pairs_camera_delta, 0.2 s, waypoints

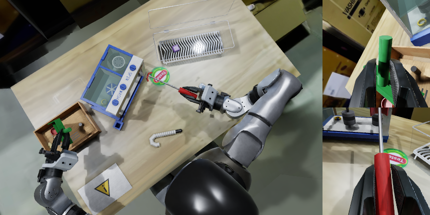R 77 -52 775, -90 -33 29, 37 -92 9, 17. L -291 77 698, 7 -90 44, 69 36 63, 13. Camera 835, 0 -16 -99

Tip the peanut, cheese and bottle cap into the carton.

R: position x=+0 y=+0 z=+0 grip=-17 | L: position x=-1 y=+1 z=-4 rotation rx=+3.3 ry=+3.8 rz=-0.5 grip=-13
